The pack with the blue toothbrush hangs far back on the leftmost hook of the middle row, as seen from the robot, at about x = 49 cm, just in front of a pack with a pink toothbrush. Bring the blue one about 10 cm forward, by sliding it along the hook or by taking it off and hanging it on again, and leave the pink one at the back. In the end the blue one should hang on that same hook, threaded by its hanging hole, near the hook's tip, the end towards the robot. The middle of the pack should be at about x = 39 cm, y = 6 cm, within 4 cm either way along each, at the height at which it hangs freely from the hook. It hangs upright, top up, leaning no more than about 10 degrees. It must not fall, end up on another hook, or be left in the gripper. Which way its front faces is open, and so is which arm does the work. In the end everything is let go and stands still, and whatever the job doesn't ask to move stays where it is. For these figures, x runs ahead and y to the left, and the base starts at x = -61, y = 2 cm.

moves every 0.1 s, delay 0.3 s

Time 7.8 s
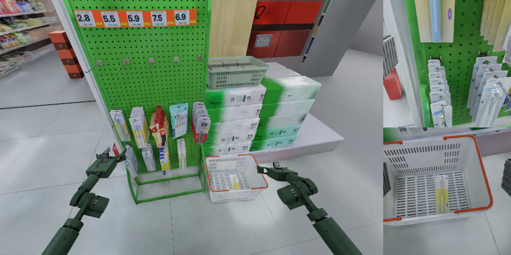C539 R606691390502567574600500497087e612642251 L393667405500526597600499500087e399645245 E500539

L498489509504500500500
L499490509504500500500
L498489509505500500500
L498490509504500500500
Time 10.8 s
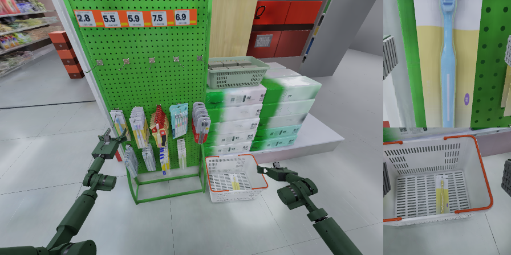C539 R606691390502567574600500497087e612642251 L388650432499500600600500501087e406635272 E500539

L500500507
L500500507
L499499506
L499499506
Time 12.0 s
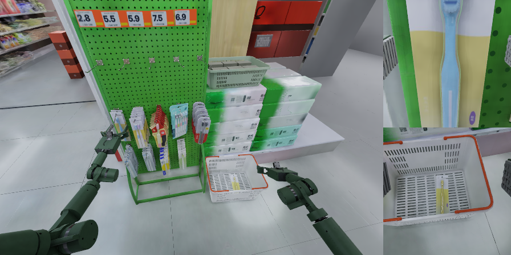C539 R606691390502567574600500497087e612642251 L387650440500500600600500500087e405630282 E500539

L500500502
L499500502
L499500503
L500500503
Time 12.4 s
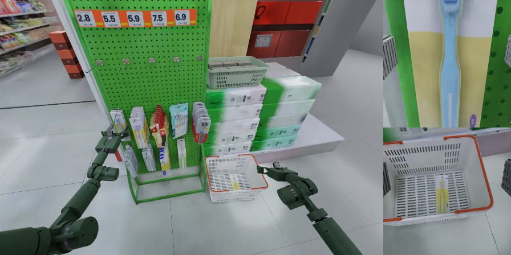C539 R606691390502567574600500497087e612642251 L387651441500500600600500500087e405629283 E500539

L500500502
L500500502
L500499502
L500499503
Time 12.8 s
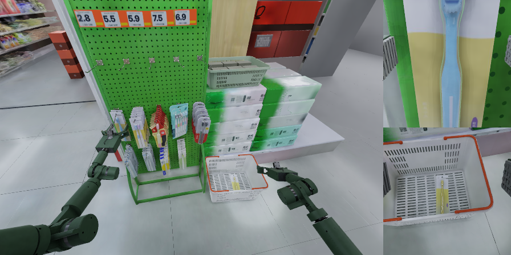C539 R606691390502567574600500497087e612642251 L387651442500500600600500500087e405628285 E500539

L500500503500501500500
L500500501500501500495
L499500500500500500495
L500500500500500500495
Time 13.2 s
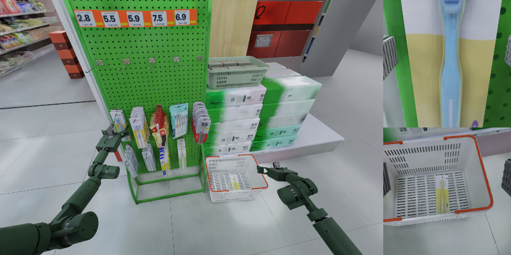C539 R606691390502567574600500497087e612642251 L387651443500500600600500500087e404627286 E500539

L500500500500500500495
L500500500500500500495
L500500500500500500495
L500500500500500500495
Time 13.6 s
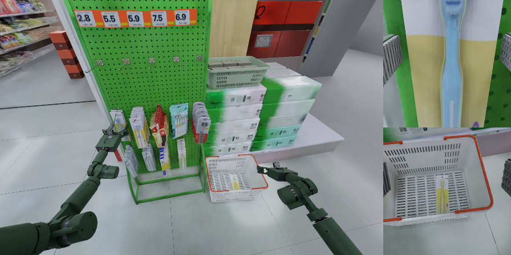C539 R606691390502567574600500497087e612642251 L387650443500500600600500500081e404627286 E500539

L500500500500500500495
L500501500500500500495
L500501500500500500495
L500500500500500500495
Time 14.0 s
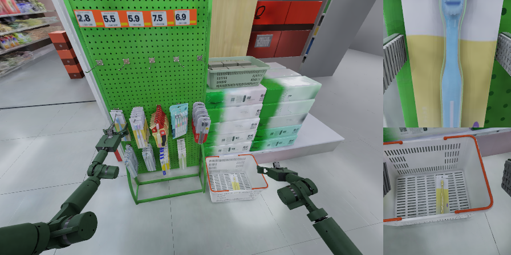C539 R606691390502567574600500497087e612642251 L387650443500500600600500500075e404627286 E500539

L500500500500500500495
L500500500500500500495
L500500500500500500495
L500500500500500500495
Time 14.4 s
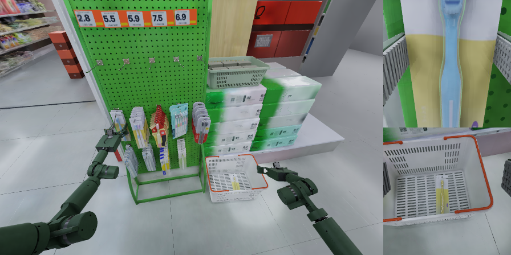C539 R606691390502567574600500497087e612642251 L387651443500500600600500500066e404627286 E500539

L500500500500500500508
hold
hold
hold
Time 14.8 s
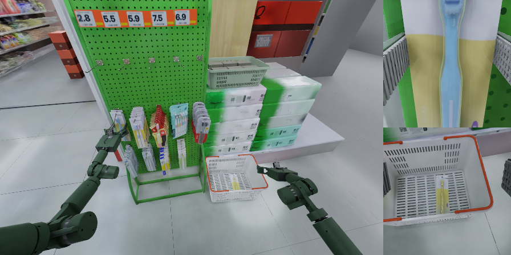C539 R606691390502567574600500497087e612642251 L387651443500500600600500500066e404627286 E500539

L500498498
L500496495
L502498490
L504500487
L504502486
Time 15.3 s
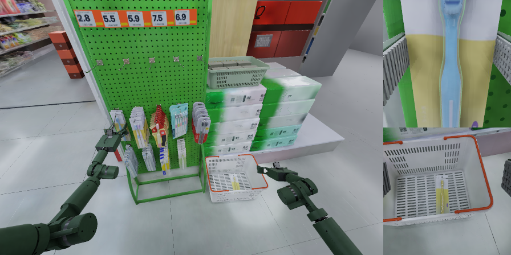C539 R606691390502567574600500497087e612642251 L387650443500500600600500500066e404628285 E500539

L503502487
L503502487
L504501486
L504501486
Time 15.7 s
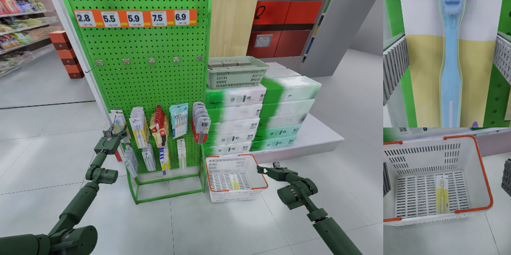C539 R606691390502567574600500497087e612642251 L388649438500500600600500500066e405632278 E500539

L503502487
L502501492
L502501493
L503501491
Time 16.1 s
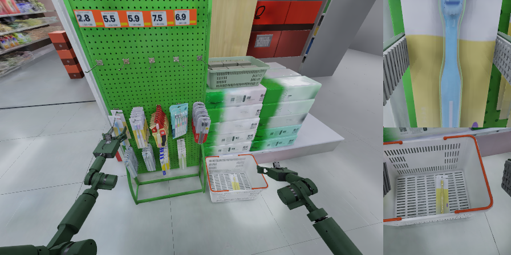C539 R606691390502567574600500497087e612642251 L390650432500500600600500500066e407636272 E500539

L503502490
L502501491
L502501492
L502501493
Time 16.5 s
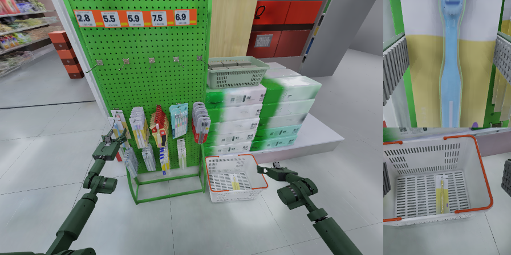C539 R606691390502567574600500497087e612642251 L391650428500500600600500500066e407637268 E500539

L501501494
L501501495
L502501495
L502501495
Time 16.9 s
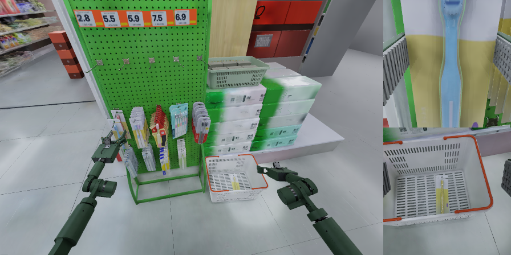C539 R606691390502567574600500497087e612642251 L391650425500500600600500500066e408639264 E500539

L501501496
L501500496
L501500497
L501501497
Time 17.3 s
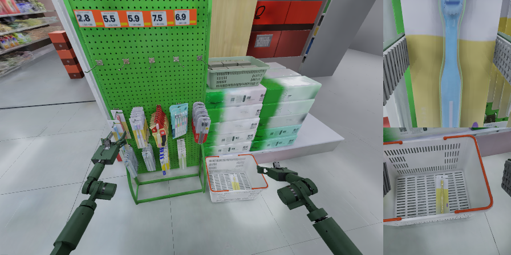C539 R606691390502567574600500497087e612642251 L392650423500500600600500500066e408640262 E500539

L500501497
L500501497
L501500498
L501500498
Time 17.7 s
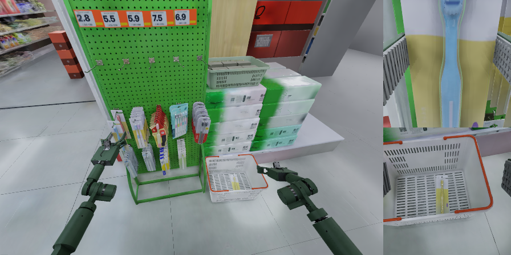C539 R606691390502567574600500497087e612642251 L392650421500500600600500500066e409640261 E500539

L500500498
L500500498
L501500498
L501501497
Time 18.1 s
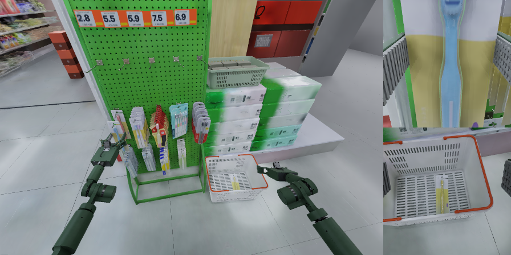C539 R606691390502567574600500497087e612642251 L393650420500500600600500500066e409640260 E500539

L501501497
L501500498
L500500498
hold
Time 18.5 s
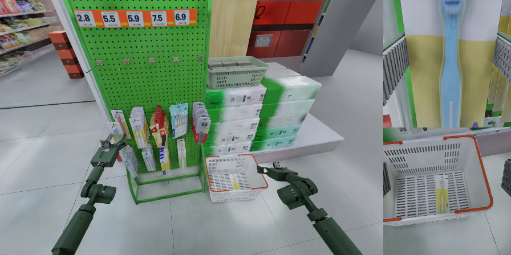C539 R606691390502567574600500497087e612642251 L393650419500500600600500500066e409641259 E500539

hold
hold
hold
hold
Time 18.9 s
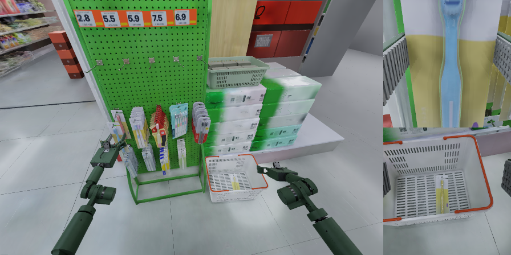C539 R606691390502567574600500497087e612642251 L393651419500500600600500500066e409641258 E500539

L500500500500500500520
L500500500500500500520
L500500500500500500516
L500500500500500500505
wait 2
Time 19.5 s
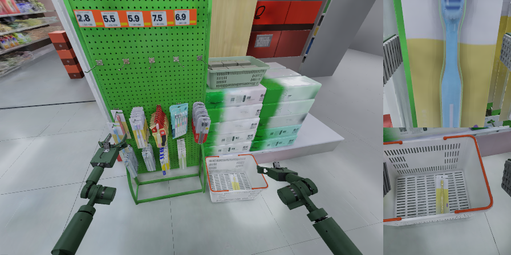C539 R606691390502567574600500497087e612642251 L393650419500500600600500500083e409641258 E500539

hold
L500500494
L500500488
L500501486
L500501486
L500501486
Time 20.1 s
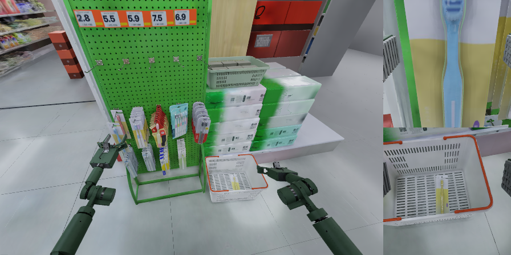C539 R606691390502567574600500497087e612642251 L393650417500500600600500500085e409641256 E500539

L500501486
L500501487
L500501490
L501501491
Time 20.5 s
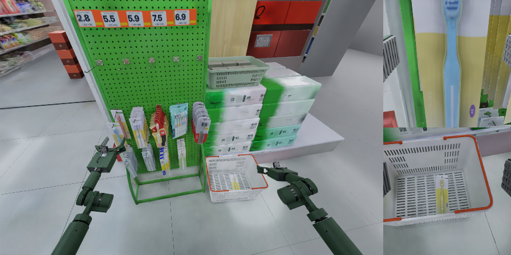C539 R606691390502567574600500497087e612642251 L393650412500500600600500500085e409643251 E500539

L501501491
L500501491
L500501492
L500501493
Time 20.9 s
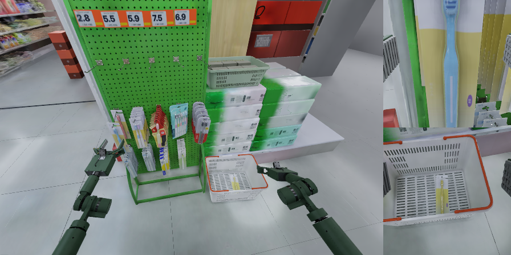C539 R606691390502567574600500497087e612642251 L393650407500500600600500500085e409644246 E500539

L500500493
L500500494
L500501495
L500501495
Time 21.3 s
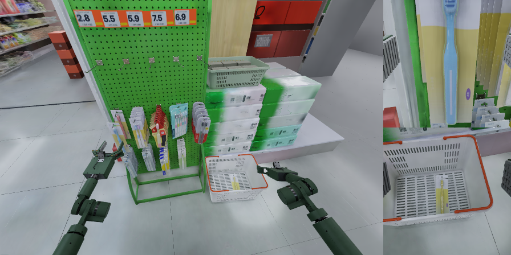C539 R606691390502567574600500497087e612642251 L393650403500500600600500500085e409644242 E500539

L500500496
L500500496
L500500496
L500501497
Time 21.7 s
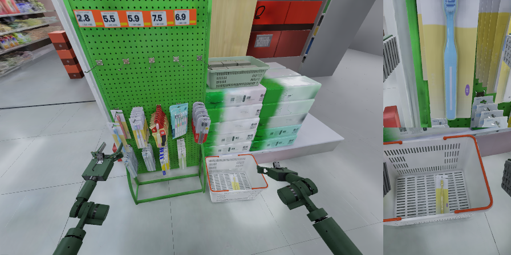C539 R606691390502567574600500497087e612642251 L393650401500500600600500500085e409644240 E500539

L500501497
L500500497
L500500498
L500500498
